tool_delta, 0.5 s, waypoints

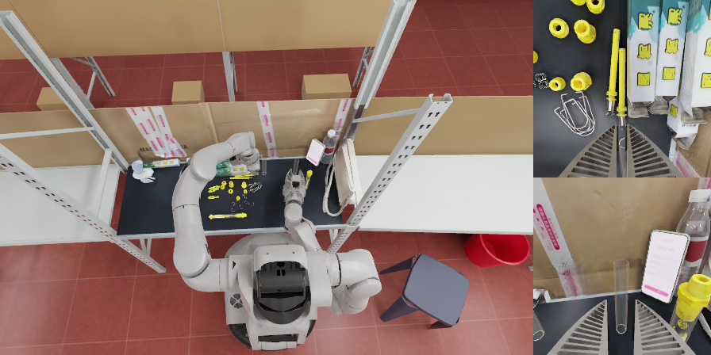R 141 1356 740, 10 43 90, 99 -1 -11, 33. L -50 1411 771, 13 99 11, -8 -10 99, 10. Camera 1453, 0 89 46, 100 0 0

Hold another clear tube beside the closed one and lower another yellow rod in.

R506500535499502501502 L501499523500500500502
